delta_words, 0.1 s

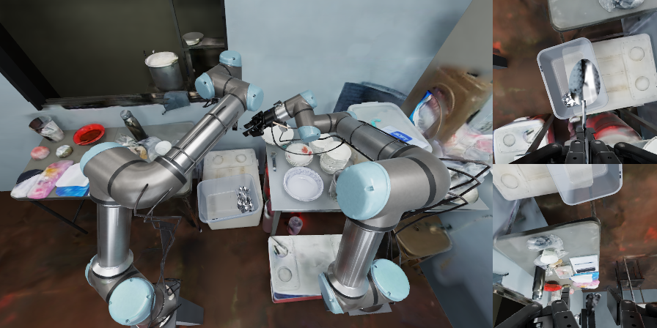R -9 653 720, -81 58 8, -10 0 -100, 45. L -60 639 724, -1 100 0, 10 0 99, 5. Camera 971, -1 78 62, 100 1 0

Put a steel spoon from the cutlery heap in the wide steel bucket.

R left 7 down 4 near 1 tipaway 0 L right 0 tipaway 0 close 5
